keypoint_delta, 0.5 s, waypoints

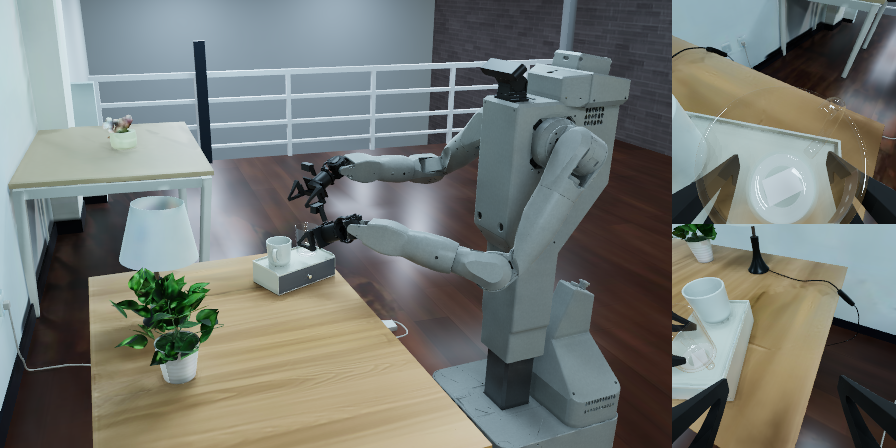R -130 720 2207, -65 42 -63, -69 0 72, 90. L -95 791 2018, -73 41 54, 59 -1 80, 70. Camera 912, 0 34 94, 100 0 0

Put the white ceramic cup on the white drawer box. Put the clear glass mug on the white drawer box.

R498500503504498496497498501 L500500499509501515487500481
